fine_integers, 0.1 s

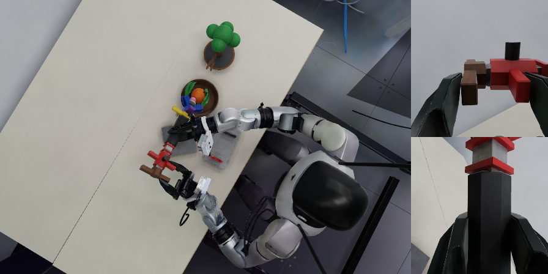R 391 86 165, 66 75 -8, 49 -35 80, 32. L 342 182 215, 85 -15 50, 14 -86 -49, 53. Camera 293 65 1083, 2 -3 -100, -83 -56 0
39117,8554,16476,14317,17620,20981,3161,34233,18151,21484,-13012,5321,-23834,5275

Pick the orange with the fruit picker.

39118,8563,16496,14319,17595,20996,2030,34270,18080,21420,-12979,5265,-23820,5099
